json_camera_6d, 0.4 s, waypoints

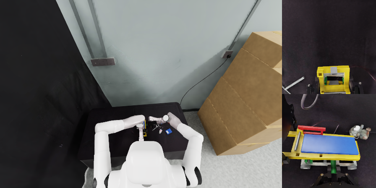R 72 342 1220, -77 37 53, -3 -84 54, 11. L 22 403 1138, 13 66 74, -99 12 7, 64. Camera 1181, -3 -67 -74
{"right": {"position": [0.072, 0.342, 1.220], "rotation": [-0.642, -0.397, -0.656, -0.035, -0.839, 0.543], "gripper": 0.011}, "left": {"position": [0.022, 0.403, 1.138], "rotation": [0.037, 0.741, -0.670, -0.991, 0.115, 0.073], "gripper": 0.064}}

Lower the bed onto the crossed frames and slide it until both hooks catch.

{"right": {"position": [0.073, 0.341, 1.220], "rotation": [-0.641, -0.398, -0.656, -0.034, -0.839, 0.542], "gripper": 0.000}, "left": {"position": [0.024, 0.404, 1.144], "rotation": [0.033, 0.740, -0.671, -0.999, 0.043, -0.002], "gripper": 0.050}}
